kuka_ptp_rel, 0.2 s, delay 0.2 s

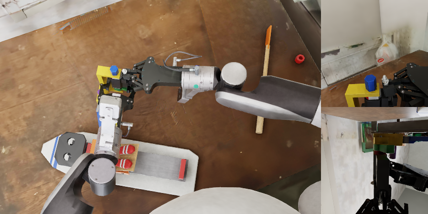R joints 32 57 -58 -100 -123 9 -19, 470 -60 201, 51 85 -10, -85 52 2, 6. L joints -28 31 64 -107 -41 18 31, 473 -30 154, 83 -49 -28, -53 -84 -9, 46. Camera 154 5 979, 25 -12 -96, -44 -90 0

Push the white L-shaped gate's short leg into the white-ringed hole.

R: PTP_REL {A1 0.22, A2 0.26, A3 -0.22, A4 -0.37, A5 0.00, A6 -0.32, A7 0.40}
R: GRIP(0.0)
L: PTP_REL {A1 -0.01, A2 -0.02, A3 -0.03, A4 -0.10, A5 0.01, A6 -0.03, A7 0.03}
L: GRIP(0.0)
